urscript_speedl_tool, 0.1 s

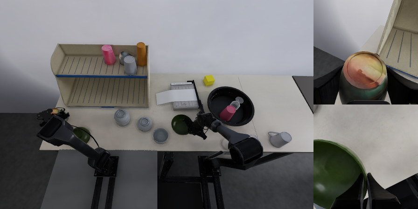R 229 930 370, -16 98 14, 74 21 -64, 6. L -622 908 475, -41 44 80, 89 1 45, 69. Camera 1017, 2 86 52, 100 -2 0

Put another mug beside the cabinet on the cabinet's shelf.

speedl(in_tool([0.000, 0.000, 0.000, 0.00, 0.00, 0.00]), a=5) # right
rq_move(255) # right
speedl(in_tool([0.016, 0.005, -0.004, 0.03, -0.02, 0.05]), a=5) # left
rq_move(185) # left
